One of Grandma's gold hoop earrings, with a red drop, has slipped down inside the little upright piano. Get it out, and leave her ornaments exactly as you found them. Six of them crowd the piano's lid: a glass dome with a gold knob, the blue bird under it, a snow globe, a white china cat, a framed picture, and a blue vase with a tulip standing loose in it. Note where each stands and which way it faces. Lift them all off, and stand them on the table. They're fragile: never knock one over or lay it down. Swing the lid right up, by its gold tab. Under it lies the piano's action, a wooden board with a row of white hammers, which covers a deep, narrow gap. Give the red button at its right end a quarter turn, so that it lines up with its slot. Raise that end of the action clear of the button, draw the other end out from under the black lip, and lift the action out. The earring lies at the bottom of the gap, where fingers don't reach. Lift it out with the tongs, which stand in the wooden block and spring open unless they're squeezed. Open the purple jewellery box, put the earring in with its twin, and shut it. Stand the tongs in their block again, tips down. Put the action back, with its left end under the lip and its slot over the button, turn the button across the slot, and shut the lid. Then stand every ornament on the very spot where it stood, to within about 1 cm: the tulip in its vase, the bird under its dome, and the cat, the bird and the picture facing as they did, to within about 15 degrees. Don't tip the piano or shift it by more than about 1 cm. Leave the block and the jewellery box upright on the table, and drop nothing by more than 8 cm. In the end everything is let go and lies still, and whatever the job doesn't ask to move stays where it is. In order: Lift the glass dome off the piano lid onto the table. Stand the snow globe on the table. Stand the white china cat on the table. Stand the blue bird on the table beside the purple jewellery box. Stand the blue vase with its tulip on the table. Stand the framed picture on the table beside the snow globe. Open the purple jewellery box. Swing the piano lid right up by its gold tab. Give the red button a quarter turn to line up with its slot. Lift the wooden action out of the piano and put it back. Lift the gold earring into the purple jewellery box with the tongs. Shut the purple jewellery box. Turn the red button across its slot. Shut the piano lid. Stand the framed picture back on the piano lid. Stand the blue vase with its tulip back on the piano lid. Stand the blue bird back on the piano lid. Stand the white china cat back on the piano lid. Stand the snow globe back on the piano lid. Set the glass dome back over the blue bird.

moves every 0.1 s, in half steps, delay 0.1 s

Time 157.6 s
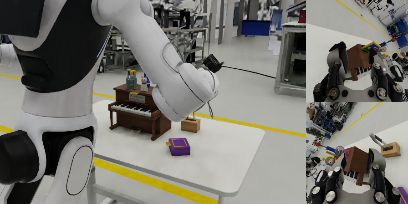C518 R538571549496521598568572487044e517543414 L431566615588521542544430443044e320535535

R463476502490474470500 L520484465521524525500
R463478502490474470500 L520484465521524522500
R463476502491472468500 L519486466521526522500
R462474503491472468500 L520486468521526522500
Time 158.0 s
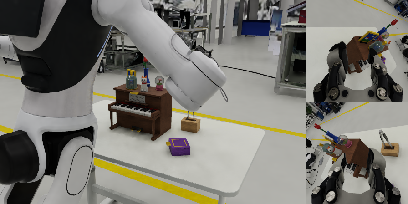C518 R531568550484530594583555497044e524537414 L435563608590531530542447427044e318528540

R463474505489474469500 L521482470521526522500
R463474505490474470500 L522482467521524522500
R462474503492474469500 L522484467522524524500
R463476502491474468500 L520484465520526523500
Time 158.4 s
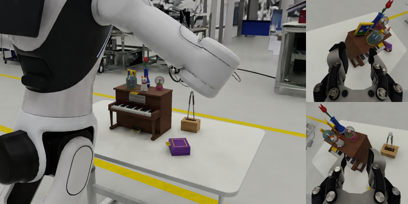C518 R524563550476540588592539508044e531531416 L439560602589540521536463414044e317522547

R462476503489472469500 L522482467521526522500
R464476504490474470500 L520484468521526522500
R467476505494476473500 L519484471520522520500
R476482504495484482500 L512486482513514513500
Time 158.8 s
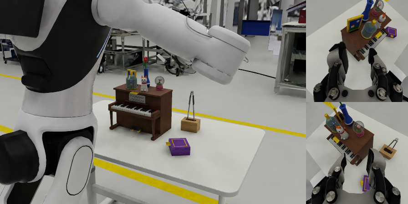C518 R516559550469553579595518525044e538524422 L443558595584554511523483404044e318515555

R481484503497486485500 L511488484511512510500
R482488502497488485500 L509492485511512510500
R482488502497488488500 L512490485510512508500
R485488503498490489500 L511492488507510507500
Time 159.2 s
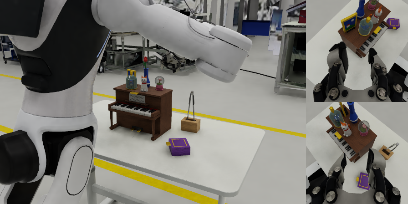C518 R512557551468560574594508534044e540524425 L445556591580560508516493401044e320514559

R488488503498492489500 L510492489506508506500
R487490501498492489500 L510492489507508507500
R486488504499492491500 L508492487507510507500
R488492503498492494500 L508490490507508503500
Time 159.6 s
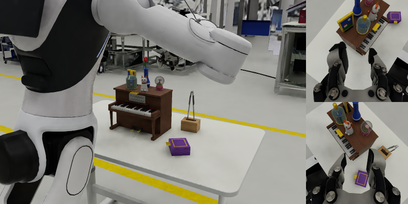C518 R510556551469564570592502539044e541526428 L446555589576564506510498401044e322517561

R492494503 L505494497
hold
hold
hold
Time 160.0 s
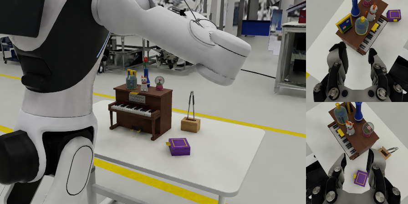C518 R509555551468565569591501541044e541527430 L447555588576565506508500400044e323518562

hold
L519506504500500507489
L537510509499500513489
L562506508497500514493
L573508503499500517500
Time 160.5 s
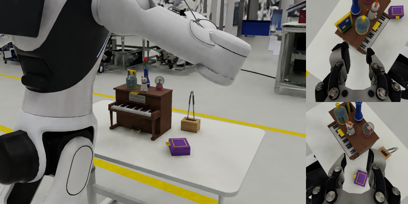C518 R509555551468565569591501541044e541527430 L451557589571571506508500400034e332526565

L574506497499502517500
L570510486498502516500
L567518478499500517500
L546514480498502511500e558490534
